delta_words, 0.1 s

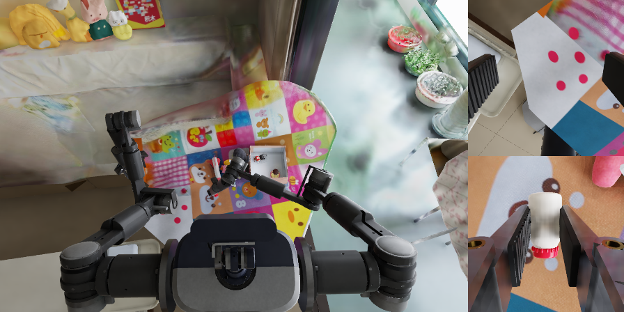R -131 1350 554, -26 94 23, 86 11 51, 21. L -447 1105 549, -6 100 -6, 72 8 68, 74. Camera 1417, -2 87 49, 100 2 0

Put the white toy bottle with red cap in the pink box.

R right 4 up 14 near 1 tipaway 0 close 21 L right 0 tipaway 0
